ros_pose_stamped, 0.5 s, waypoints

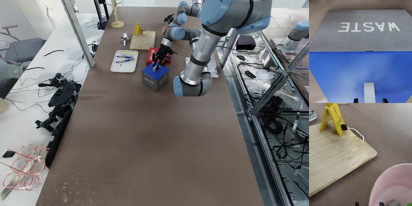R 316 -397 100, 43 -52 -74, -66 -74 14, 33. L 400 177 160, 41 53 -74, -79 61 0, 36. Camera 377 1125 1005, 2 -58 -81, -100 -3 0
right_pose: {position: {x: 0.3155, y: -0.3970, z: 0.1001}, orientation: {x: 0.878, y: -0.312, z: 0.310, w: 0.187}}
right_gripper: {position: 0.0326}
left_pose: {position: {x: 0.4000, y: 0.1769, z: 0.1600}, orientation: {x: -0.413, y: 0.838, z: 0.157, w: 0.321}}
left_gripper: {position: 0.0358}

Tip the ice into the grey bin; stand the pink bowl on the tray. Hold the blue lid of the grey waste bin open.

right_pose: {position: {x: 0.3150, y: -0.3980, z: 0.0889}, orientation: {x: 0.878, y: -0.311, z: 0.311, w: 0.189}}
right_gripper: {position: 0.0327}
left_pose: {position: {x: 0.4000, y: 0.1771, z: 0.1585}, orientation: {x: -0.413, y: 0.837, z: 0.158, w: 0.322}}
left_gripper: {position: 0.0361}
